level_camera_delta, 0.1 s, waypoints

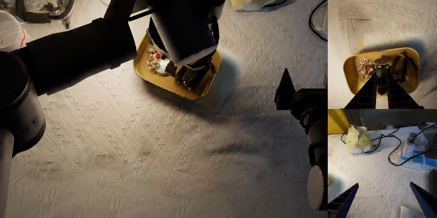R 283 921 218, 0 58 81, 100 0 0, 103. L 31 944 259, 7 99 12, 86 0 -51, 19. Camera 1011, 0 99 16, 100 0 0

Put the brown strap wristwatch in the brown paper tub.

L500500501500499500517
